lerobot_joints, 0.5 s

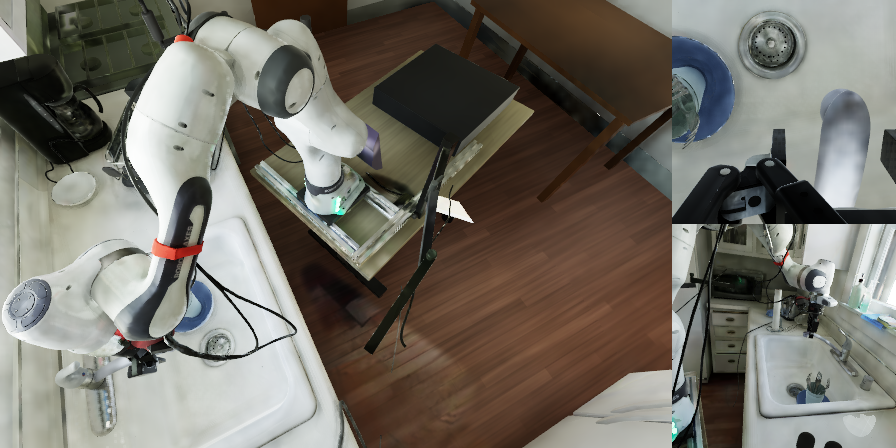R joints 16 18 -7 -108 3 127 37, 613 111 152, -1 2 -100, 47 88 1, 61. Camera 408 464 904, -34 -34 -87, -71 71 0
{"j1.pos": 16.0, "j2.pos": 18.3, "j3.pos": -6.6, "j4.pos": -108.1, "j5.pos": 3.5, "j6.pos": 126.5, "j7.pos": 37.0, "grip.pos": 69}

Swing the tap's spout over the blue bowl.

{"j1.pos": 16.4, "j2.pos": 20.1, "j3.pos": -6.9, "j4.pos": -106.5, "j5.pos": 2.0, "j6.pos": 126.8, "j7.pos": 38.1, "grip.pos": 69}
